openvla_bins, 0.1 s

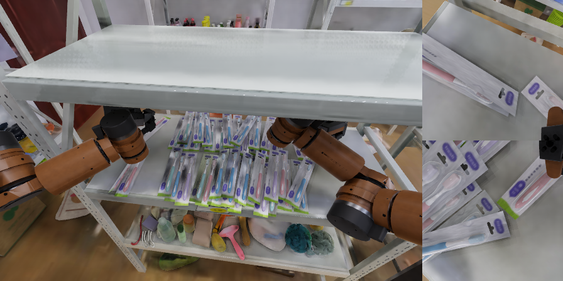R 418 4 855, -5 74 67, -100 -7 1, 44, tips -96 -75 148, -100 -121 152, -76 -137 149, -37 -90 44, -18 -109 36. L -327 -44 874, -2 67 74, -88 -36 31, 46, tips -98 75 148, -99 121 153, -76 139 149, -36 90 43, -18 109 35. Base. Head -6 42. Camera 605, -1 -74 -67

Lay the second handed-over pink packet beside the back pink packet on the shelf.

122 129 120 133 131 118 75 128 128 128 128 128 128 128 128 128 128 128 128 128 128 128 128 128 128 128 128 128 75 128 128 128 128 128 128 128 128 128 128 128 128 128 128 128 128 128 128 128 128
